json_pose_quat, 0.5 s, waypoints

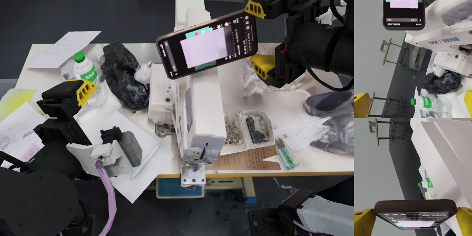R 238 -148 431, 74 52 -43, -33 -27 -90, 82. L 116 100 379, 87 -43 -23, -39 -31 -87, 94. Camera -90 0 706, 52 -3 -85, -4 -100 2
{"right": {"position": [0.238, -0.148, 0.431], "rotation": [0.471, -0.757, 0.376, -0.252], "gripper": 0.082}, "left": {"position": [0.116, 0.100, 0.379], "rotation": [0.195, -0.556, 0.554, -0.588], "gripper": 0.094}}

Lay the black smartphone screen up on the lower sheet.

{"right": {"position": [0.227, -0.095, 0.454], "rotation": [0.506, -0.744, 0.366, -0.237], "gripper": 0.068}, "left": {"position": [0.141, 0.128, 0.430], "rotation": [0.252, -0.531, 0.578, -0.566]}}
